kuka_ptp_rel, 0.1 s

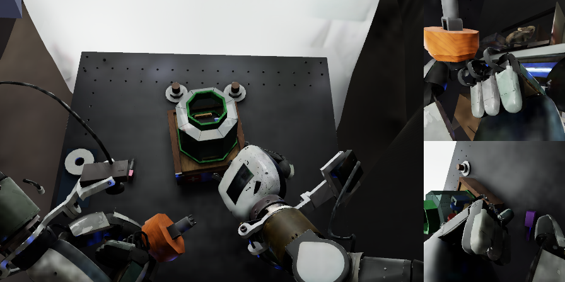R joints -30 -69 38 -93 -44 -5, 399 -115 52, 0 0 -100, -82 -58 0, 37, tips 40 102 67, 42 39 73, 23 74 2, 36 73 -13, 47 71 -29. L joints 20 -51 59 116 -86 63, 300 72 138, 31 -40 -86, -88 -47 -9, 24, tips 34 -95 76, 32 -43 79, 25 -73 17, 41 -70 5, 56 -67 -8. Camera 165 -14 701, 46 -1 -89, -2 -100 0

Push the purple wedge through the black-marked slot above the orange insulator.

R: PTP_REL {A1 -0.58, A2 -0.23, A3 0.29, A4 -0.88, A5 0.07, A6 0.74}
R: GRIP(34.2)
L: GRIP(0.0)
